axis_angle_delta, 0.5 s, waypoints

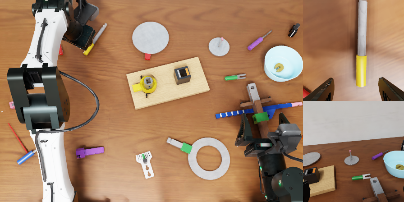R 244 -237 181, 99 5 -9, 4 -99 -11, 93. L 535 258 59, 24 -12 -96, -46 -89 -1, 46. Camera 35 35 898, 33 1 -94, 1 -100 0

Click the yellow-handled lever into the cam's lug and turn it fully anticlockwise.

right position: 0.0 0.0 0.0; rotation: 0.12 -0.98 -0.13 0.1
left position: 0.1 -0.7 -4.0; rotation: -0.01 0.93 -0.36 1.6; gripper: 4.6
